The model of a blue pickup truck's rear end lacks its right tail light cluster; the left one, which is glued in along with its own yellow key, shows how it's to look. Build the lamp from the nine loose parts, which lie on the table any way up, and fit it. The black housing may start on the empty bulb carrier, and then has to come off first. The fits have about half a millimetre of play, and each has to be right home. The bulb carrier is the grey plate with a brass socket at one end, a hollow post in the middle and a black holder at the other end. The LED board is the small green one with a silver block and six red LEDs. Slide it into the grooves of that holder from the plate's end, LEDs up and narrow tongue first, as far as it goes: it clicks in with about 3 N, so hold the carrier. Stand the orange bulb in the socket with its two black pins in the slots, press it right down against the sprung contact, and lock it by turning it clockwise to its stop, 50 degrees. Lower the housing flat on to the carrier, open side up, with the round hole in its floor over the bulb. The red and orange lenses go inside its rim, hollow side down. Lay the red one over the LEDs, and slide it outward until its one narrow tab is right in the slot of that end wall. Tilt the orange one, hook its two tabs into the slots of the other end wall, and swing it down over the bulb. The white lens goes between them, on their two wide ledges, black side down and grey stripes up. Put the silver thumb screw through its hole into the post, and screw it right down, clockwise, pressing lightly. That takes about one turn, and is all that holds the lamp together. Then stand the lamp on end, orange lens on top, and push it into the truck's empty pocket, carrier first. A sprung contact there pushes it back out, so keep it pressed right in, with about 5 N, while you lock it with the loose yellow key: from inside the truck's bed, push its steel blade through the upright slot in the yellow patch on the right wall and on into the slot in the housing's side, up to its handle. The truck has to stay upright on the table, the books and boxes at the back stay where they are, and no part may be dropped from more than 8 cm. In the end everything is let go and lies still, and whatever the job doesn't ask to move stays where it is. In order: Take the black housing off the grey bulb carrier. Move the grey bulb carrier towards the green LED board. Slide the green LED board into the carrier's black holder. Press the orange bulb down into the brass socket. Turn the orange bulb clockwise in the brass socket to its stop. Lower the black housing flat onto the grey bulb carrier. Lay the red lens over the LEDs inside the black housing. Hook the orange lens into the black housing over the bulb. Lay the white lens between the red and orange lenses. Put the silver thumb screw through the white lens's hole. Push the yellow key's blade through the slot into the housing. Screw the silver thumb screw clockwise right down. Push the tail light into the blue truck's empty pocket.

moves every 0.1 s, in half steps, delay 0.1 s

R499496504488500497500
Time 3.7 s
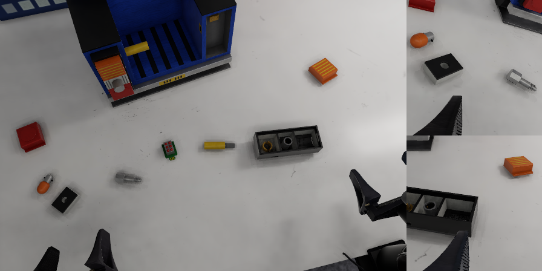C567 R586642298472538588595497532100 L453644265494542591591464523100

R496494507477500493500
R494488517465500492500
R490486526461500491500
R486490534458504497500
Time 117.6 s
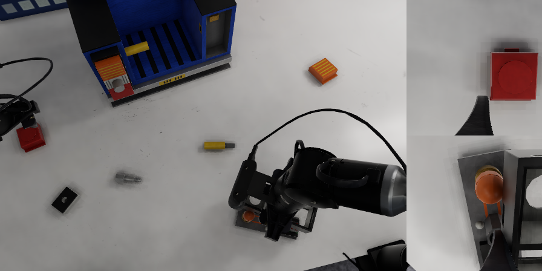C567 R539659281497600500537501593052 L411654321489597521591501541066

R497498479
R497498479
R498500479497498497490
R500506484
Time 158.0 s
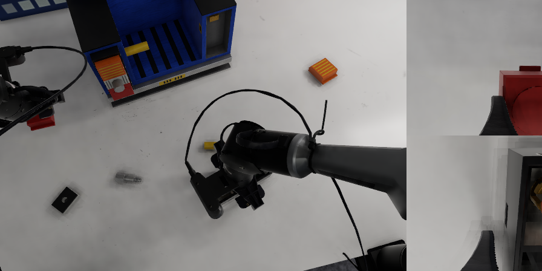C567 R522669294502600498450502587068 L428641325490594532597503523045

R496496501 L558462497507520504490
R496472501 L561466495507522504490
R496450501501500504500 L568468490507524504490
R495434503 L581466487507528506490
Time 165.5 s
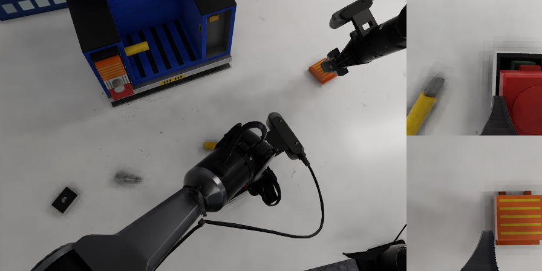C567 R581654362478592533584501554068 L531658298519597514550502414045

L507498504
L507498506
L507498506
L509498506
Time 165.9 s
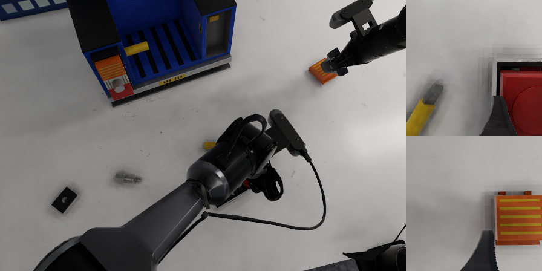C567 R581654362478592533584501554068 L533659299520597513550501413045

L509500504
L509502504
L508502502
L504502499
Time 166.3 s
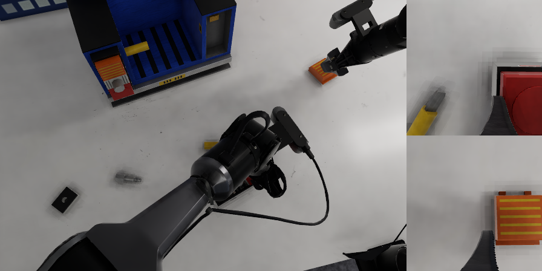C567 R581654362478592533584501554068 L534659301520597513550501413045

hold
L503502497
L503502497
hold
hold
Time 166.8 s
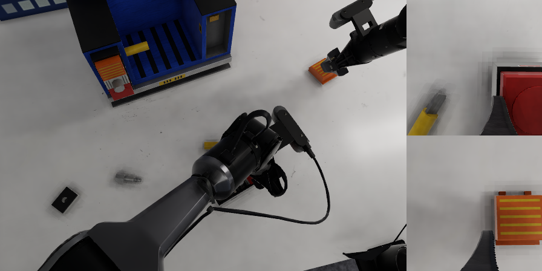C567 R581654362478592533584501554068 L534659301520597513550501413045

hold
hold
R495522505
R490540510
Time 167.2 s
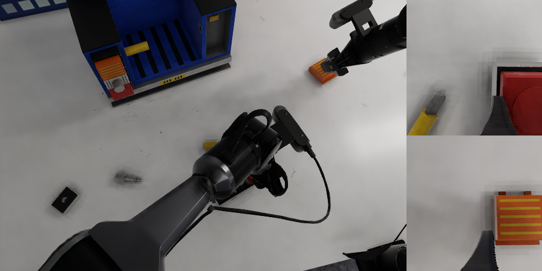C567 R581654362478592533584501554068 L534659301520597512550501413045

R490538508
R488540506
R487538503
R485538503
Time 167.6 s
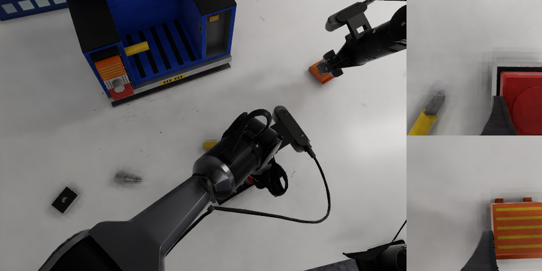C567 R581660365478592534585501552068 L534659301520597512550501413045

R485534501
R488526499
R490524498
R491522496
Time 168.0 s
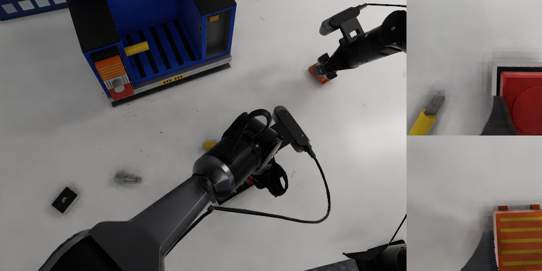C567 R580664366478592534585501552068 L534659301520597512550501413045

R491522496
R491524496
R491520494
R491514494
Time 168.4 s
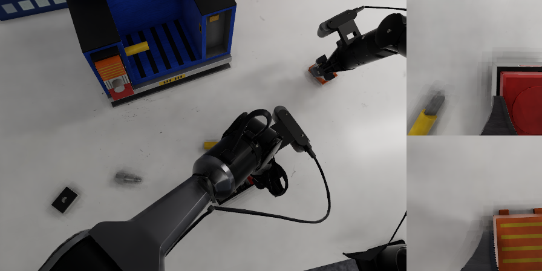C567 R580667367478592534585501552068 L534659301520597512550501413045

R492510492
R492508492
R492506492
R492506492
R493504492
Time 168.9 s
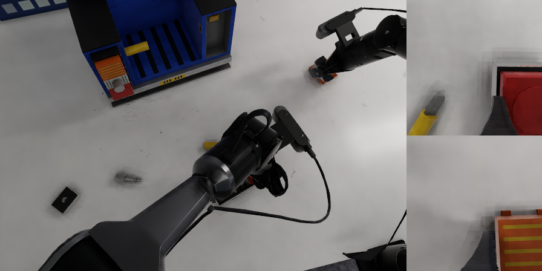C567 R579668367478592533585501553068 L534659301520597512550501413045

R495504495498498500466
R498502498500500500466
R500500498500500500480
R500500498500500500490
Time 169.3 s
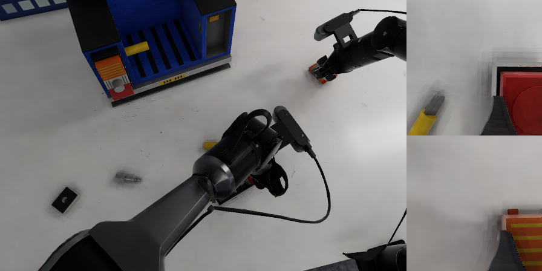C567 R579668366478592533585501553045 L534659301520597512550501413045

R500500498500500500490
R500500498500500500490
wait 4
R500470500 L500500500502500500514
R502440502502500498490 L500500500502500500513
R501424504504500499490 L498500500502500500508
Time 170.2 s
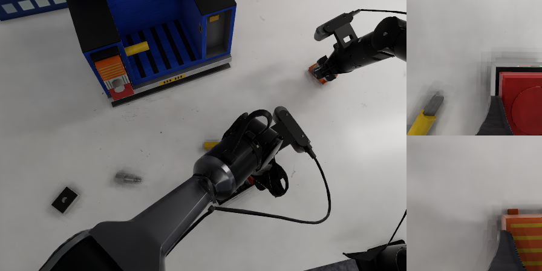C567 R579666365478592533585501553045 L535659300519597511549500413057

R476424497507488497490 L497496505
R452436485505478497490 L496494507
R444450477503476497490 L496494507
R437462470503470497490 L492468508
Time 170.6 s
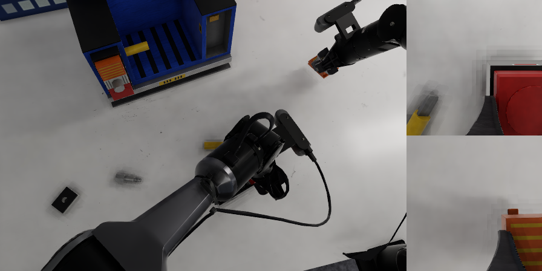C567 R572657363476592532580501560045 L535660299519598511549500413057

R434470467503468495490 L488444508503496497500
R436476467503468495490 L487430505
R437482459503468497490 L477418501505494495500
R440484456503466495490 L468416495509492496500
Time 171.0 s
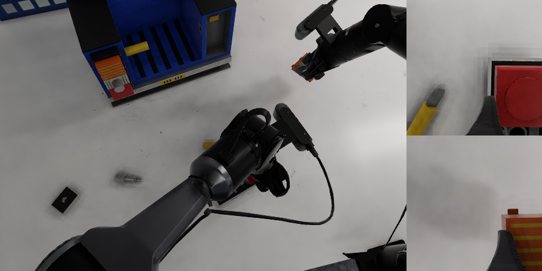C567 R562654359472591529570499571045 L534653300520597512550501413057

R442484456503466495490 L463416492509492496500
R440482456503468497490 L452424485513488495500
R443482452503468497490 L441434479516484493500
R443484451503468497490 L436438475518480492500
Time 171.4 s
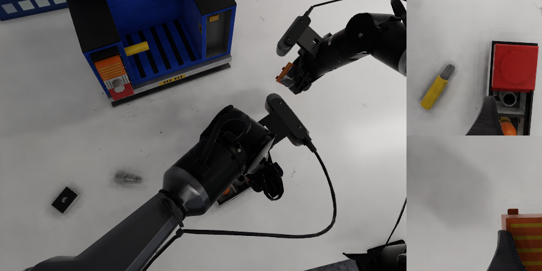C567 R551653350469592525554496584045 L527639296523596519556503417057

R446484449503468497490 L435440477521480490500
R446484447503468497490 L435442477521480486500
R448482447503466497490 L436446475521480486500
R451484444502466498490 L435454471524480485500
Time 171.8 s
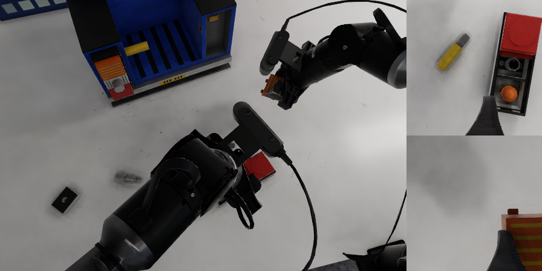C567 R542651342466592520538494592045 L516630291525592531565508424057

R453484442502466498490 L433458469524480485500
R453484442502468498490 L434462467524482483500
R454484439502468498490 L432470464524482483500
R455482437502468498490 L433476462525482481500
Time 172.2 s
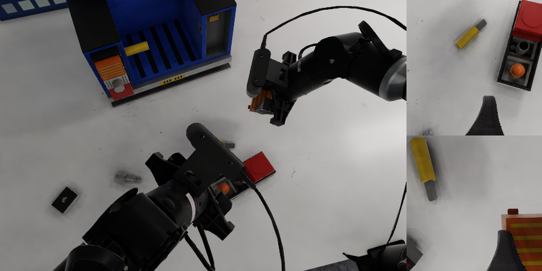C567 R535650334464592515522492597045 L506625284528586542572510432057

R460484440502468498490 L436480465523482480500
R461484436502466498490 L436488463523484479500
R462484432502466498490 L435496461524484477500
R467484437502468498490 L442500465523486480500
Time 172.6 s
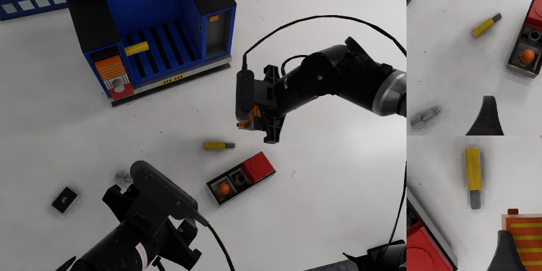C567 R527649322463592509500490600045 L493624276532576556581509441057

R470484434502468498490 L447510464523486479500
R471484430502466498490 L447516462524486477500
R474486435502470500490 L456518466521490478500
R474486431502466500490 L464524469519490478500
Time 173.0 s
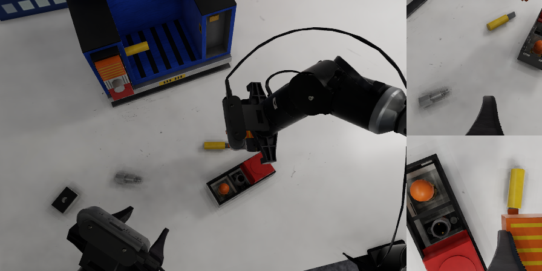C567 R522648311462593504482489598045 L483628269535565567586505450057

R476484425502464500490 L465530472522492476500
R479486436502470500490 L474524478519494480500
R484488435502470498490 L488508491513498489500
R485492437502470498490 L500494500508500493500
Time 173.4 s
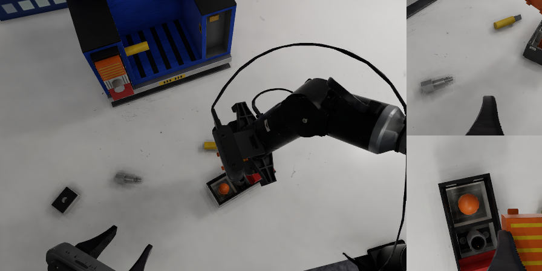C567 R518647302462592499466487593045 L478633264538557573589501454057

R487492440502470498490 L503488503507500497500
R492492461502480500490 L503490503505500497500
R497504477500488500490 L503490503
R497514485500492500490 L503492503
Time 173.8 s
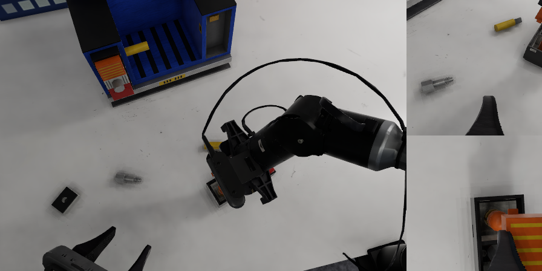C567 R516647293463593494453486587045 L478633264538555574589499455057

R497520487 L502494502
R494518490 L502494500
R491516494500496502490 L502496500
R492512498
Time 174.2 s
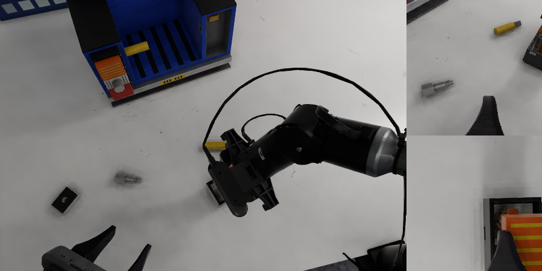C567 R516650290464593493450487586045 L478632265539554575589500454057

R492512500
R493514503
R495516503
R495512503
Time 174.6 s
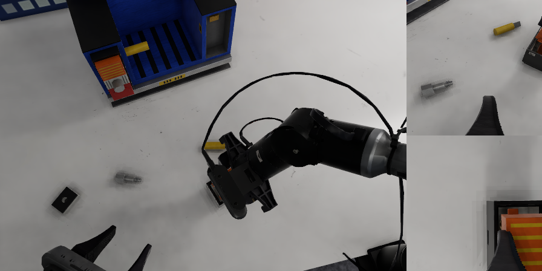C567 R516653290464593492449487585045 L478632265539554575589500454057

R495506503
R495500503
R495498503
R495498503
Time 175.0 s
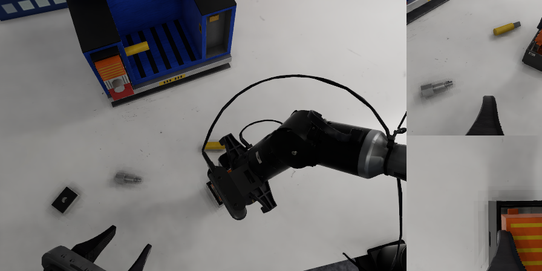C567 R516653290464593492449487585045 L478632265539554575589500454057

R495498503
R495498503
R495498503
R495496503
R497496503
R498498502
hold
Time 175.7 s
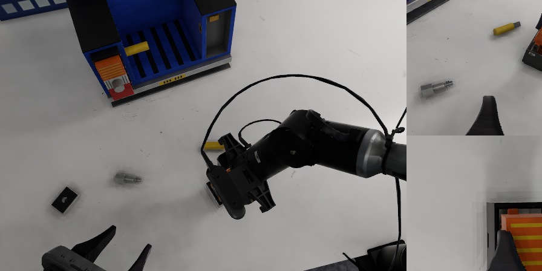C567 R516653290463593492449487585046 L478632265539554575589500454057

hold
R500506502502502498490
R502512502
R502510502
R504514501
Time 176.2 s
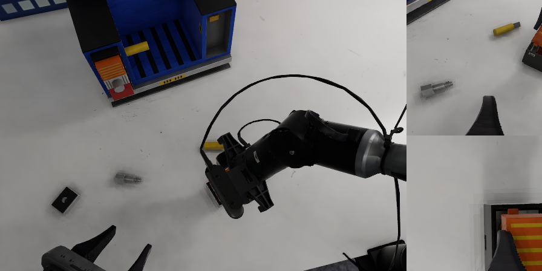C567 R515654291462592493450486586046 L478632265539554575589500454057

R506518499501500494490
R506520499
R506520499
R506516499
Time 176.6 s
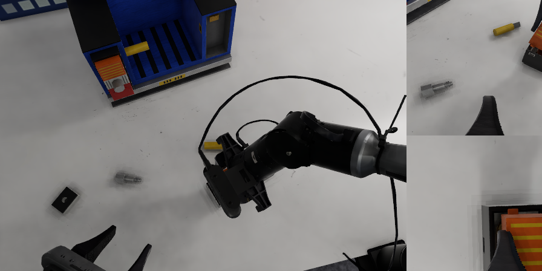C567 R514655291463593494451486586046 L478632265539554575589500454057

R506512499
R509510498
R509508498
R509508498
R509508498
R507508497
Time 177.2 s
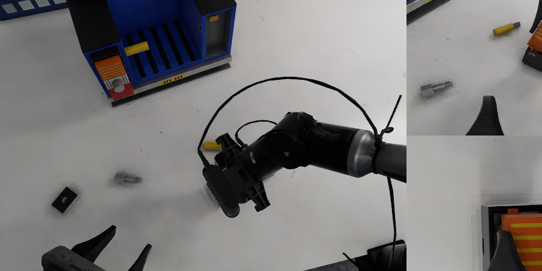C567 R515656292464593494451487586046 L478632265539554575589500454057

R505504497
hold
hold
hold
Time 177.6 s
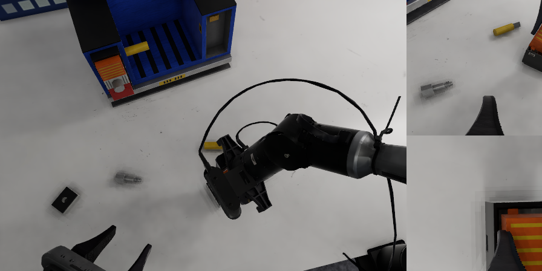C567 R515657291465593494450487586046 L478632265539554575589500454057

hold
R501498496500502502490
R504496493
R504496493498502502490
R501494494496502501490
R501496496490502498490
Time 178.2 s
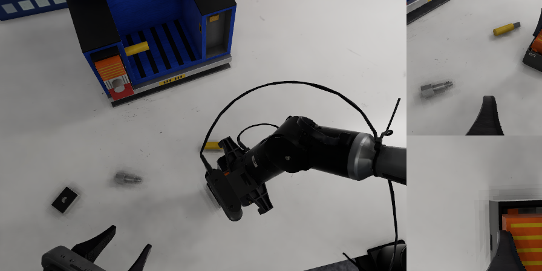C567 R516658290465593494450487586046 L478632265539554575589500454057

R500496498483502494490
R496498499479500493490
R496498499479500491490
R495500497485500495490
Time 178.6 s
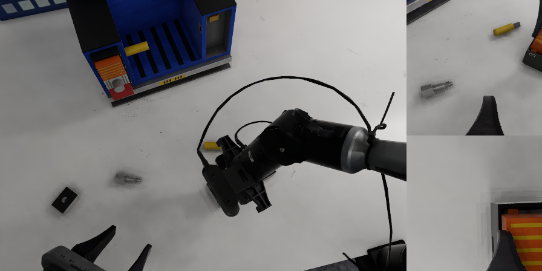C567 R515658290468594487450495587046 L478632265539554575589500454057

R493498496491500496490
R489498495494502499490
R487498495
R487498495
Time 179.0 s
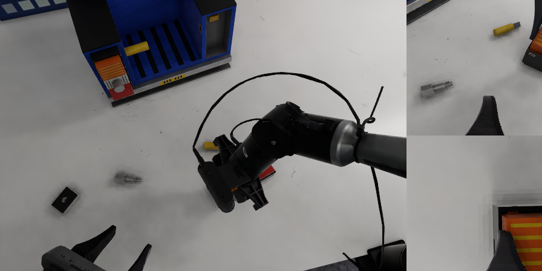C567 R515658290470594485451498587046 L478632265539554575589500454057

R488500491
R489498493495500505490
R489498493492500508490
R491498494489500514490
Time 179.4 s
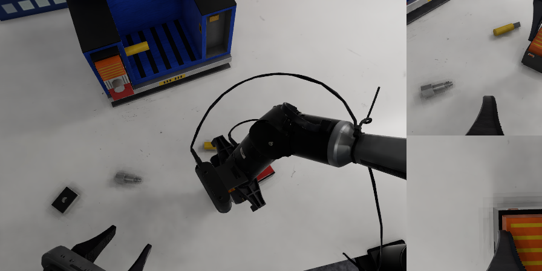C567 R513658289469594483450499587046 L478632265539554575589500454057

R495498497487500520490
R498504502487500520490
R498508500487500520490
R498506500491500514490
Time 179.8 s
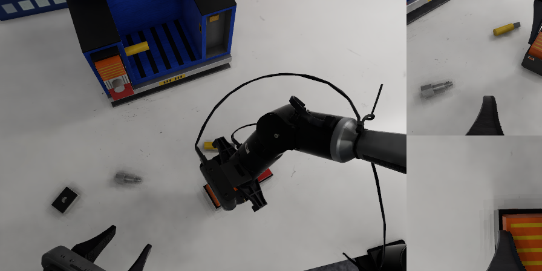C567 R513659289460589477450500587046 L478632265539554575589500454057

R498504500494500509490
hold
hold
hold
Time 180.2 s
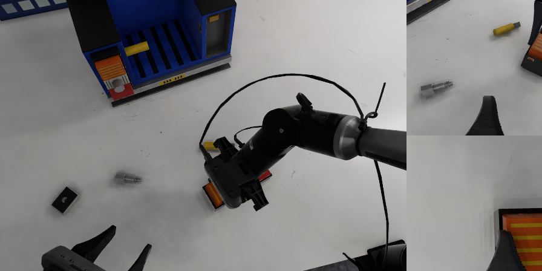C567 R513659288457587475449500586046 L478632265539554575589500454057

hold
hold
hold
hold
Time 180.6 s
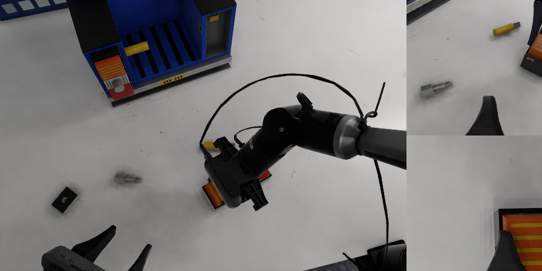C567 R513659289457587475450500587046 L478632265539554575589500454057

hold
R502502500500500500514 L480508506497488503500
R502502500500500500513 L459514511493476505500
R502500500500500500508 L435518514491464504500
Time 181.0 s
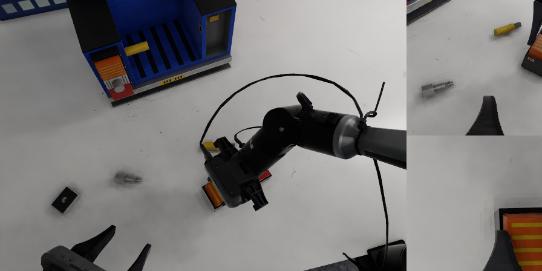C567 R513660288457587474450501587057 L476632265536554576591500458057

R498496502 L422520518491456504500
R507468508 L419518515491454504500
R517440514504500501500 L420516511491454502500
R516442512 L444514504493468503500
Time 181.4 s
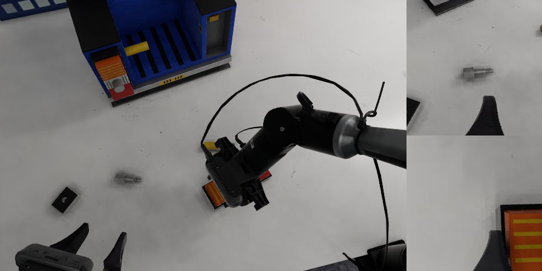C567 R514658290457587475451501587057 L464634268515558580598500482057

R506446518506506493500 L443512500494468501500
R497454524503514484500 L435512498494462499500
R475474531507526479500 L423510495494456499500
R459496530508532475500 L420508492497454497500
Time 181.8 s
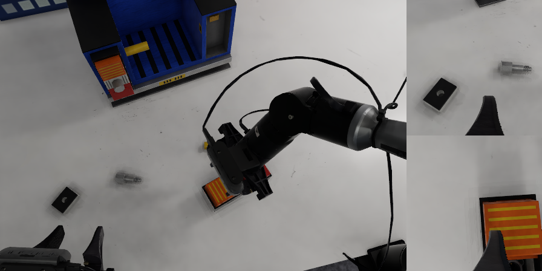C567 R514651294459589480456500590057 L455635269500559581600501499057

R443516524509536477500 L421506488498454498500
R435522524511538480500 L421504487498454498500
R427516523515540487500 L424500483502454498500
R419512525518542492500 L425496479504456499500
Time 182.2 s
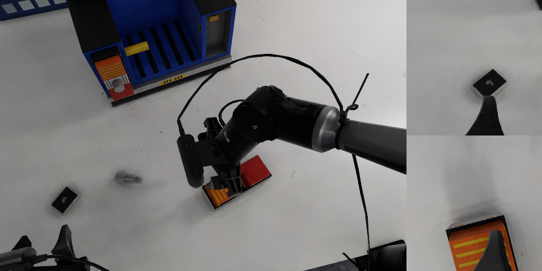C567 R504655298469595492477501597057 L440635266474559577595501531057

R411506521518542500505 L425490477508456502500
R408504516520542504505 L424486473509458504500
R434498510515530505500 L449488482508472502500
R431494505514528509500 L457490480505476503500
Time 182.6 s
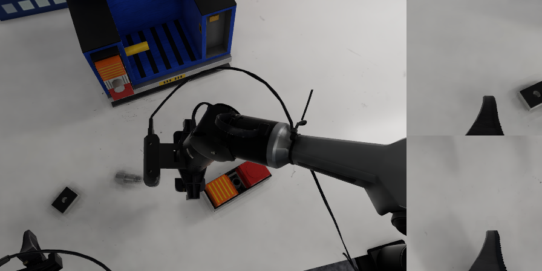C567 R491658300471596507500493600061 L427633262454556569584502555057

R421492503515528514500 L456490478507476504500
R432490501513524513500 L465492482506480501500
R428490494513524517500 L481494492504490501500
R420488490514526520500 L494498499
